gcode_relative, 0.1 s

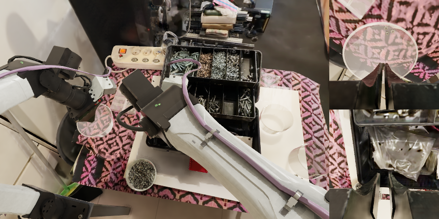R 269 8 134, 43 10 -90, 0 -99 -11, 15. L 283 266 93, 16 -23 -96, -73 -68 5, 4. Camera 80 -86 646, 43 19 -88, 21 -97 -11

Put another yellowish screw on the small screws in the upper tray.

T1 G91 G1 X-10.0 Y9.2 Z-4.0 A0.6 B0.8 C-0.2 S15.9
T2 G91 G1 X0.0 Y0.0 Z0.0 A-0.2 B-0.1 C0.1 S0.0
